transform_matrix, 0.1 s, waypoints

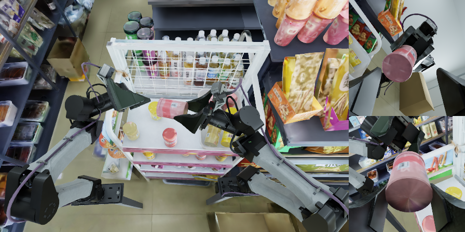R 204 -52 344, 41 90 18, 89 -35 -29, 61. L 245 71 365, 23 -94 23, -50 9 86, 86. Camera -101 -22 896, 46 -1 -89, -5 -100 -1
right matrix: 0.194 0.891 0.410 0.204 -0.274 -0.352 0.895 -0.052 0.942 -0.286 0.176 0.344; gripper: 0.061
left matrix: 0.836 -0.496 0.234 0.245 0.317 0.089 -0.944 0.071 0.447 0.864 0.232 0.365; gripper: 0.086

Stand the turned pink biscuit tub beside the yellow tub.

right matrix: 0.111 0.892 0.438 0.207 -0.391 -0.366 0.845 -0.043 0.914 -0.265 0.308 0.371; gripper: 0.050
left matrix: 0.856 -0.462 0.231 0.240 0.342 0.171 -0.924 0.068 0.388 0.870 0.305 0.367; gripper: 0.087
